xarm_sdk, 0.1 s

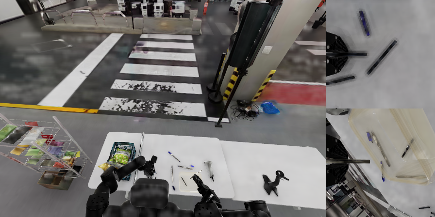R 343 -313 170, 83 29 -48, 6 80 59, 8. L 365 74 15, 0 0 -100, -33 -95 0, 4. Camera -56 -59 1377, 70 3 -72, 5 -100 1
right.set_servo_cartesian([343.2, -313.4, 170.3, 129.1, 40.3, 137.2])
right.set_gripper_position(68)
left.set_servo_cartesian([365.1, 73.6, 14.9, 179.8, 0.0, -19.0])
left.set_gripper_position(39)

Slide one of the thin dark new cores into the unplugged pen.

right.set_servo_cartesian([342.2, -310.0, 172.0, 120.6, 20.2, 121.3])
right.set_gripper_position(0)
left.set_servo_cartesian([363.7, 76.1, 26.6, 179.9, 0.2, -19.9])
left.set_gripper_position(0)
